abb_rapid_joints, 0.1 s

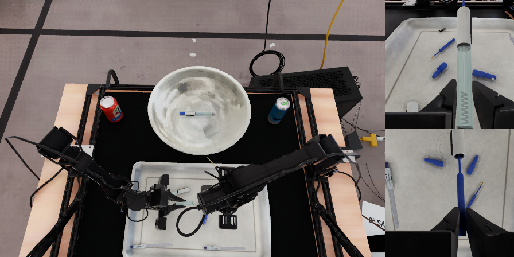R joints 23 115 108 -76 4 24, -149 -80 150, 2 13 -99, 100 -2 2, 6. L joints -31 107 34 50 -29 -11, -147 50 72, 0 -94 -34, -100 0 -1, 13. Camera -307 12 1024, 43 1 -90, 2 -100 0
T_ROB_R: MoveAbsJ [23.0,115.0,107.6,-76.3,3.5,23.6], vmax, fine, tool0;
T_ROB_R: g_MoveTo 6.0;
T_ROB_L: MoveAbsJ [-31.0,106.7,33.7,50.2,-29.1,-11.3], vmax, fine, tool0;
T_ROB_L: g_MoveTo 13.4;

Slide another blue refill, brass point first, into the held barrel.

T_ROB_R: MoveAbsJ [22.4,117.1,109.1,-75.6,3.5,22.9], vmax, fine, tool0;
T_ROB_R: g_MoveTo 0.0;
T_ROB_L: g_MoveTo 0.0;
